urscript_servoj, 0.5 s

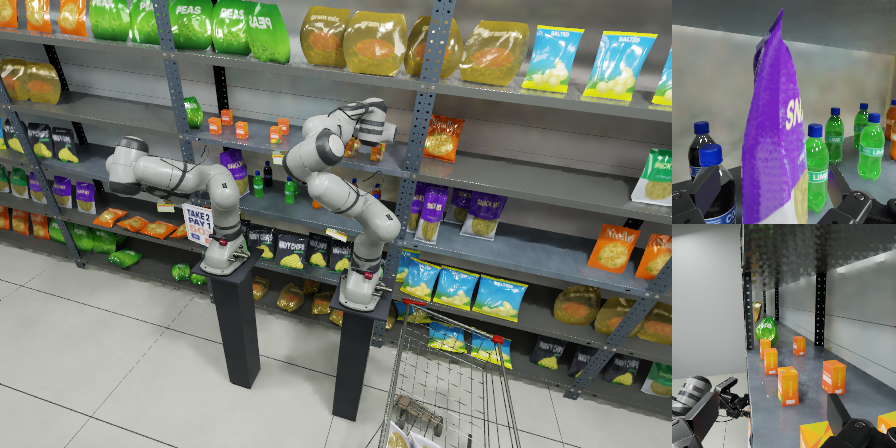R joints -47 -53 46 -149 120 79 -104, 415 24 921, 24 97 -5, 97 -24 -2, 88. L joints -50 -67 116 -133 -36 132 136, 432 584 551, 82 -57 -1, -57 -82 1, 88. Camera -1075 -414 1415, 81 18 -56, 26 -96 6
servoj([-0.8209, -0.9301, 0.8042, -2.5953, 2.1021, 1.3870, -1.8124]) # right
rq_move(0) # right
servoj([-0.8682, -1.1628, 2.0238, -2.3130, -0.6311, 2.2989, 2.3686]) # left
rq_move(1) # left

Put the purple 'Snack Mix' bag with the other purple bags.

servoj([-0.9762, -1.2205, 2.0200, -2.2691, -0.6263, 2.3343, 2.3601]) # left
rq_move(0) # left
